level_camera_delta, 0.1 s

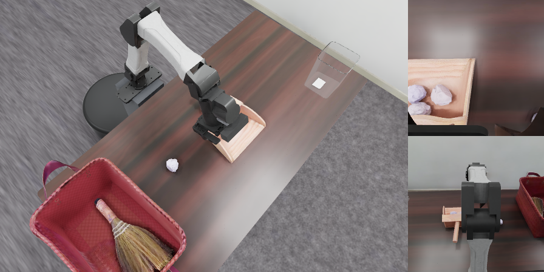R 24 852 448, 22 95 -21, -68 0 -73, 58. Camera 959, 0 89 45, 100 -1 0

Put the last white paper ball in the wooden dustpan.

R462487481497497494501
